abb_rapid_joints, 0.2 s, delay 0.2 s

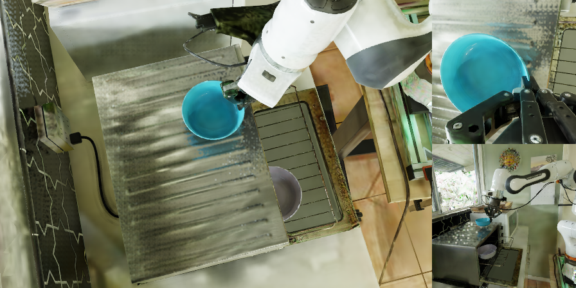R joints 45 -15 -27 -117 -11 121 -75, 551 143 310, 28 4 -96, -95 -12 -29, 3. Camera 636 445 1153, -3 -26 -96, -99 12 0
MoveAbsJ [45.3,-15.1,-26.6,-116.6,-11.3,120.8,-75.2], vmax, fine, tool0;
g_MoveTo 3.2;

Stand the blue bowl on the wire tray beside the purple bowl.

MoveAbsJ [45.1,-16.0,-26.2,-115.9,-11.7,118.5,-74.8], vmax, fine, tool0;
g_MoveTo 0.0;
